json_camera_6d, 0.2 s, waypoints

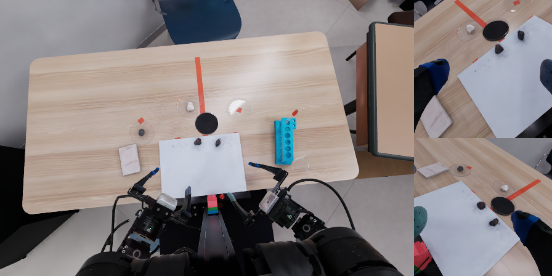R 93 112 546, -77 -54 35, 58 -81 2, 92. L -93 115 556, 36 -74 58, 83 53 17, 92. Camera 752, 0 -19 -98
{"right": {"position": [0.093, 0.112, 0.546], "rotation": [-0.276, -0.221, -0.935, 0.581, -0.814, 0.021], "gripper": 0.092}, "left": {"position": [-0.093, 0.115, 0.556], "rotation": [0.429, -0.420, -0.800, 0.831, 0.532, 0.166], "gripper": 0.092}}

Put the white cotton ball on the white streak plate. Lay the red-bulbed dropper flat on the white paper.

{"right": {"position": [0.102, 0.107, 0.549], "rotation": [-0.276, -0.221, -0.935, 0.581, -0.814, 0.021], "gripper": 0.086}, "left": {"position": [-0.092, 0.106, 0.564], "rotation": [0.429, -0.420, -0.800, 0.831, 0.532, 0.166], "gripper": 0.086}}
